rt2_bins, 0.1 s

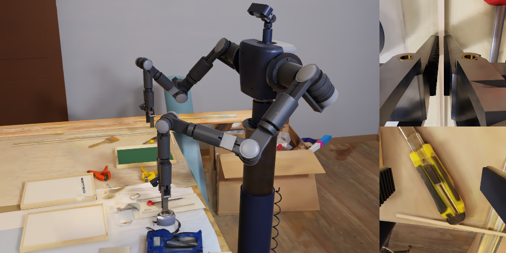R 458 -411 95, -1 2 -100, 0 -100 -2, 74. L 596 311 20, 0 -1 -100, -4 -100 1, 4. Camera 992 1673 868, -32 -88 -34, -94 35 0

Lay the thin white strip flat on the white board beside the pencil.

0 128 128 128 128 128 128 3 127 128 128 128 128 128 152
